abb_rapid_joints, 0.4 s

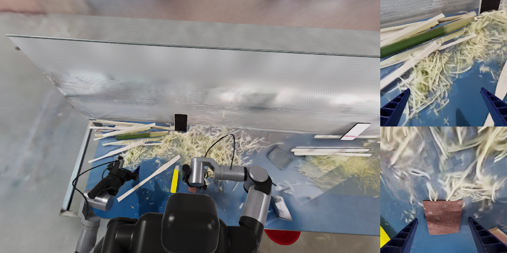R joints -74 -39 70 -113 -73 87 21, 261 -45 20, 0 1 -100, -36 -93 -1, 74. L joints 24 36 25 -142 55 60 97, 342 315 114, 77 -22 -59, -28 -96 -1, 103. Camera 75 -14 1197, 43 1 -90, 6 -100 2
T_ROB_R: MoveAbsJ [-73.7,-38.7,70.5,-113.3,-73.2,87.3,20.6], vmax, fine, tool0;
T_ROB_R: g_MoveTo 74.5;
T_ROB_L: MoveAbsJ [24.4,36.1,25.5,-141.8,55.1,59.5,97.3], vmax, fine, tool0;
T_ROB_L: g_MoveTo 103.4;

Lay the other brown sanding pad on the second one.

T_ROB_R: MoveAbsJ [-73.1,-38.4,71.2,-112.6,-72.2,86.6,20.2], vmax, fine, tool0;
T_ROB_R: g_MoveTo 35.0;
